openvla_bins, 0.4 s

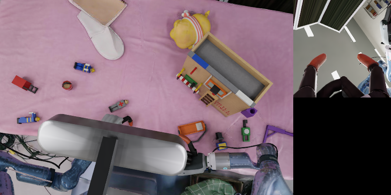R 91 151 937, -63 -73 -27, -74 47 48, 61, tips 29 91 128, 23 142 141, 4 69 73, -14 77 67, -32 79 67. L -78 141 1075, 54 38 76, 32 -92 23, 62, tips -16 83 130, -4 137 152, 7 71 81, 25 77 72, 45 80 77. Camera 1111, 0 -18 -98

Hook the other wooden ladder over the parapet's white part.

128 128 128 128 128 128 165 128 128 128 128 128 128 128 128 128 128 128 128 128 128 128 120 129 129 130 118 132 178 128 128 128 128 128 128 128 128 128 128 128 128 128 128 128
